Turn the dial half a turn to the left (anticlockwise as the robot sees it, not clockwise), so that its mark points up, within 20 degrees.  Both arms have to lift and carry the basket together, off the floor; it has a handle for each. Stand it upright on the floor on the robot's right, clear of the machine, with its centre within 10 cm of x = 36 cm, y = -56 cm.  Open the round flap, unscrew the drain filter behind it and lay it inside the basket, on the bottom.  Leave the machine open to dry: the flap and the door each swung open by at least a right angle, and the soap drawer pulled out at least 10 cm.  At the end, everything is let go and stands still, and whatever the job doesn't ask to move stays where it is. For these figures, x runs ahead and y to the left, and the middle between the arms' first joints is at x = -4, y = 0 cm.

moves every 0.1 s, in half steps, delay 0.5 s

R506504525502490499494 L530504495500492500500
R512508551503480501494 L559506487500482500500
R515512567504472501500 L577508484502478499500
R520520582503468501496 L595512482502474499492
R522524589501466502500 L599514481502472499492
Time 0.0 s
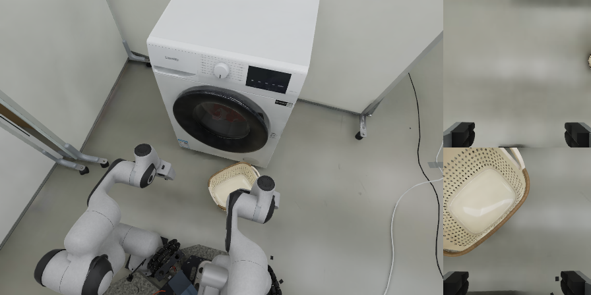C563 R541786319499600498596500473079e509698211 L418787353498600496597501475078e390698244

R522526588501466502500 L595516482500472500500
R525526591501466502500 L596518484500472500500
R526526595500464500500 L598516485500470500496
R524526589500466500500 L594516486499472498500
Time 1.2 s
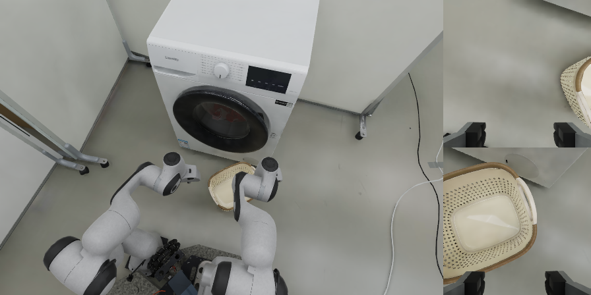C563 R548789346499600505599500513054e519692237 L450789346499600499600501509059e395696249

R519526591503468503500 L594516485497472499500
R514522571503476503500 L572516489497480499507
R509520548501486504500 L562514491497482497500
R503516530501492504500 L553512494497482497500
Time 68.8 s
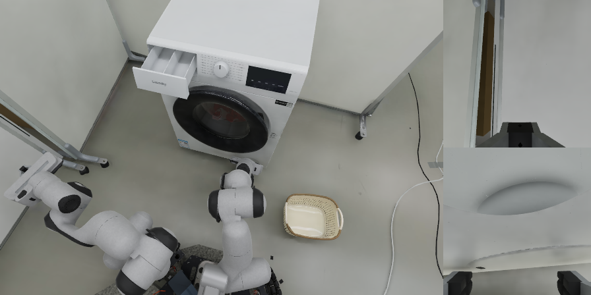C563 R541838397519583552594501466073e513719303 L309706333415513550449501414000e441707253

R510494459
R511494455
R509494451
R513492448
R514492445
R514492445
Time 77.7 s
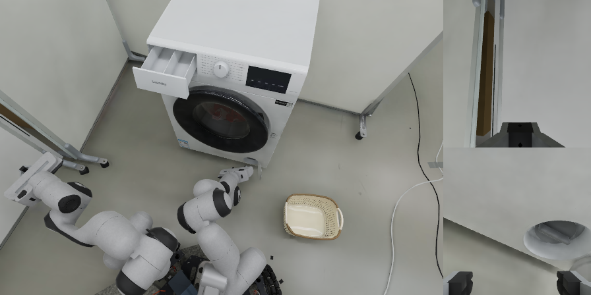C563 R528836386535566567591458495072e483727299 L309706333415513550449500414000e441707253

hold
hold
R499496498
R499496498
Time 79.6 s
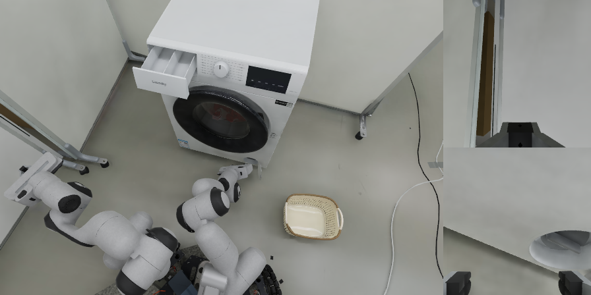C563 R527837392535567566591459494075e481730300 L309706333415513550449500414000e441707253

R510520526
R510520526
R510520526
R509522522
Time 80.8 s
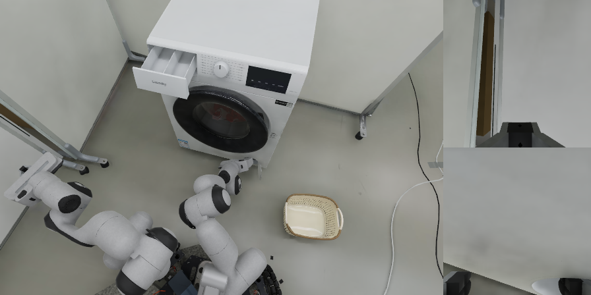C563 R529839402535567566591458494075e482734304 L309706333415513550449500414000e441707253

R504518507
R504516505
R504512505
R501506504
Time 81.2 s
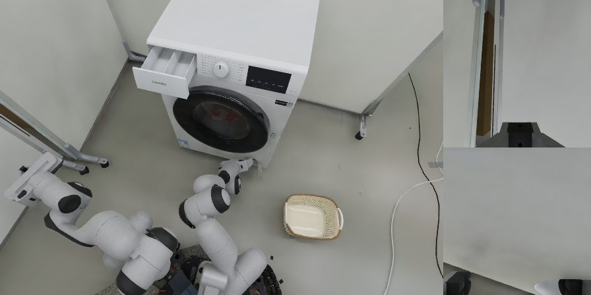C563 R529840402535567566590458495075e482736305 L309706333415513550449500414000e441707253

hold
hold
hold
hold
hold
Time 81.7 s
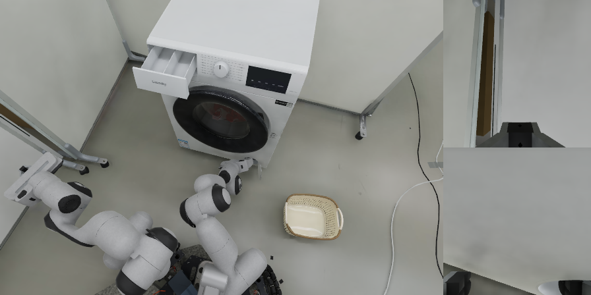C563 R529842403535567565591458494075e483737306 L309706333415513550449500414000e441707253

hold
hold
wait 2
R503500497
R503502495
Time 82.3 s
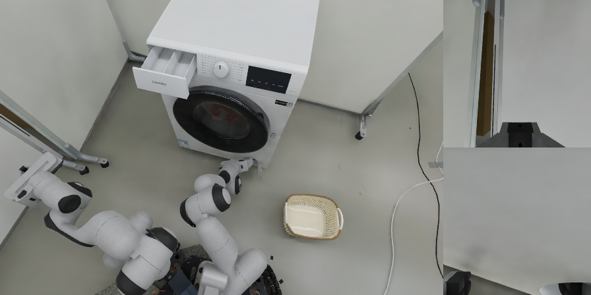C563 R529842403535567566591458494075e483737306 L309706333415513550449500414000e441707253

R502506493
R504510492
R503512491
R503516491
R505520490
R505524490
R507528489
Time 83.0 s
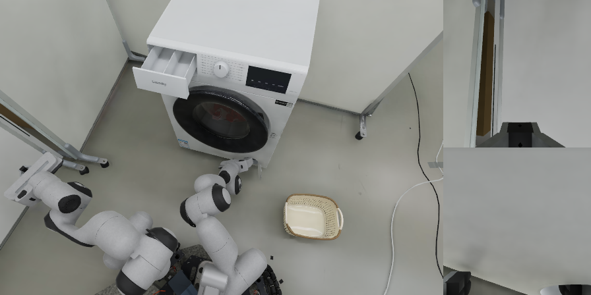C563 R529842403535566566591458494075e483738306 L309706333415513550449500414000e441707253

R507528489
R507528489
R507526489494502502500
R507526489494502502500
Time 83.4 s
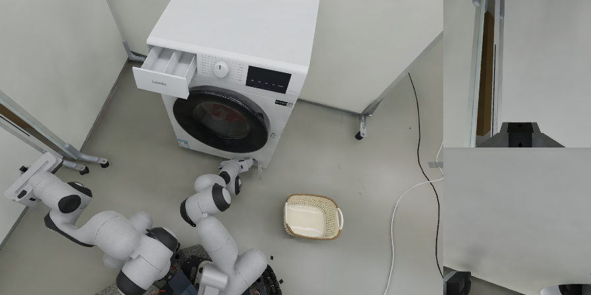C563 R529842403535565567591458494075e483738306 L309706333415513550449500414000e441707253

R507526489494502502500
R507526489494502502500
R506526487492502502500
R506526487492502501500
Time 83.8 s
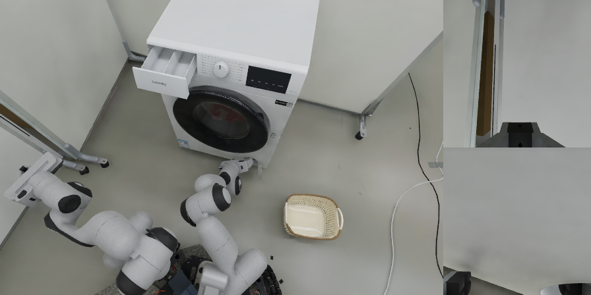C563 R529842403534565568590458494075e483738307 L309706333415513550449500414000e441707253

R506526487492504501500e495510504
R506526487492504501500
R506526487492504501500
R506526487492504501500
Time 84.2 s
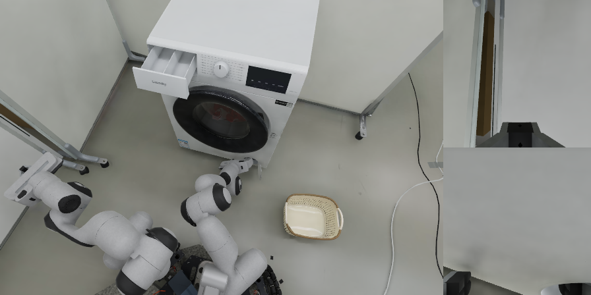C563 R529842403534564569591458494075e483739307 L309706333415513550449500414000e441707253

R506526487492504501500
R506526487492504501500
R507526489492504501500
R505526488492504501500
R504526486492504501500
R501524485492504501500
R501524483492504501500
R501524483492504501500
R501524483492504501500
R501524483492504501500
R501524483492504501500
R499522484492502501500
R501512489
R497496499
R493484504
R494480506
R496482506
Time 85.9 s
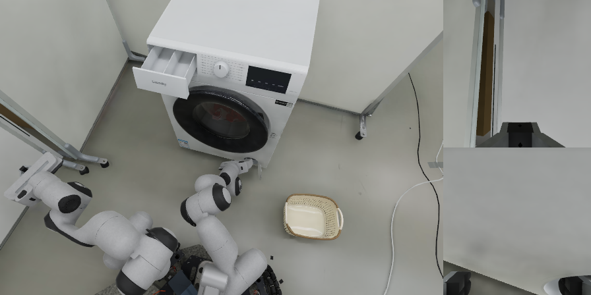C563 R529844402535566567591458494075e483739307 L309706333415513550449500414000e441707253

R497482505
R501486502
R502492499
hold
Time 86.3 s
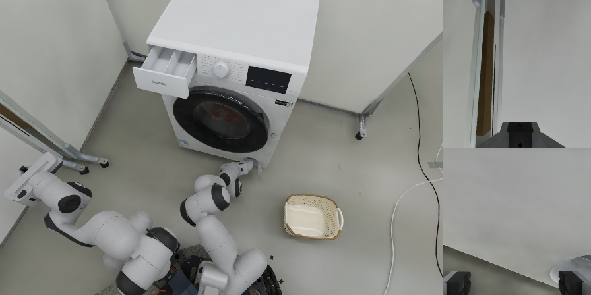C563 R529847400535567565591458495075e482741307 L309706333415513550449500414000e441707253

R503502495
R501504496
R501504497
hold
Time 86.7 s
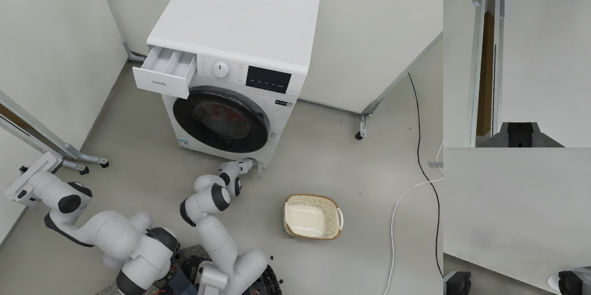C563 R529845402535566566591458494075e482740307 L309706333415513550449500414000e441707253

hold
hold
R499492498
R499484498
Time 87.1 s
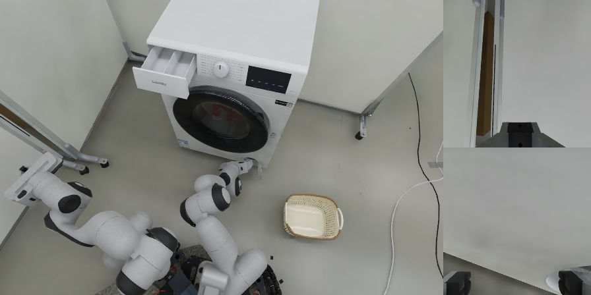C563 R529845401535567566591458495075e482739307 L309706333415513550449500414000e441707253

R499476496
R499470496
R500474500
R501480504
R503488510
R504494513
R504498511
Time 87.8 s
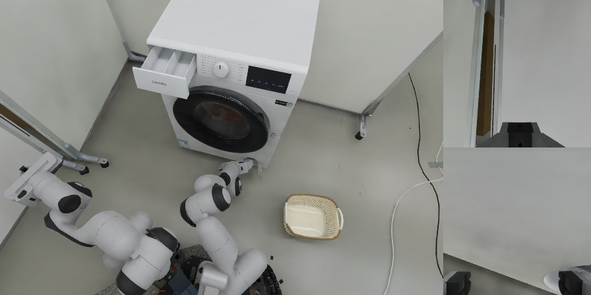C563 R529843401534567566591459494075e483738306 L309706333415513550449500414000e441707253

R504498511
R502504512
R500508513
R501512510
